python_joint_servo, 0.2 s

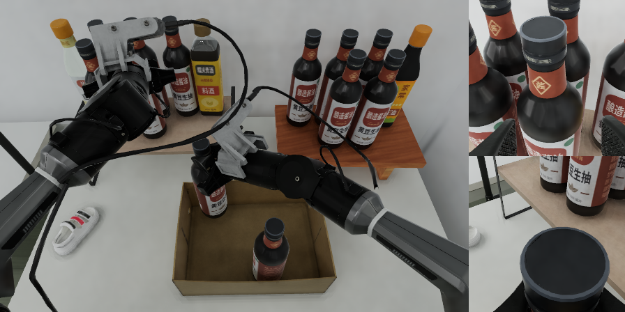R joints 40 94 -76 46 17 -52, 344 79 259, 50 74 -44, 83 -56 2, 28. L joints -33 91 -93 57 55 -62, 449 205 370, 86 28 -42, 30 -96 -2, 51. Camera -1 -3 708, 61 4 -79, 2 -100 -4
right.servo_j([0.700, 1.641, -1.322, 0.795, 0.303, -0.901])
right.gripper.move(0.028)
left.servo_j([-0.572, 1.581, -1.623, 0.987, 0.952, -1.089])
left.gripper.move(0.051)

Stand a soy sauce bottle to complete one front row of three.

right.servo_j([0.706, 1.507, -1.380, 0.329, 0.268, -0.392])
right.gripper.move(0.013)
left.servo_j([-0.566, 1.371, -1.304, 0.771, 0.594, -0.864])
